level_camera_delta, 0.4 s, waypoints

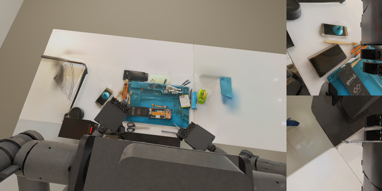R 288 998 -23, 12 95 -28, 2 -29 -96, 72, tips -106 -35 153, -141 -109 146, -122 -133 147, -52 -80 42, -35 -101 41. L -152 885 144, -25 96 10, -10 -13 99, 76, tips -107 43 150, -142 125 146, -117 143 148, -47 84 40, -29 104 40. Camera 1035, 0 96 30, 100 0 0

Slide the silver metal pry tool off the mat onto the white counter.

R510500506501492499498t500500500i500500499m500500500r500500500l500500500 L500500500500500500499t500500500i500500500m500500500r500500500l500500500
